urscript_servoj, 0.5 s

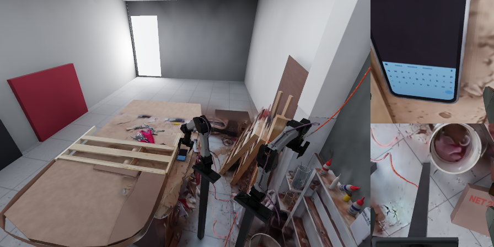R joints -11 85 110 -87 -6 -10, 275 -242 350, 48 0 -88, 0 -100 0, 87. L joints 76 104 62 -42 -7 42, 32 504 57, -9 13 -99, 55 -82 -16, 87. Camera -801 -405 1064, 59 63 -50, 73 -68 0
servoj([-0.1881, 1.4766, 1.9143, -1.5100, -0.0966, -0.1661]) # right
rq_move(0) # right
servoj([1.3231, 1.8071, 1.0784, -0.7410, -0.1258, 0.7298]) # left
rq_move(0) # left

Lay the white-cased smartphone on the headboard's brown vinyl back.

servoj([1.3200, 1.9229, 1.0647, -0.6210, -0.1333, 0.6863]) # left
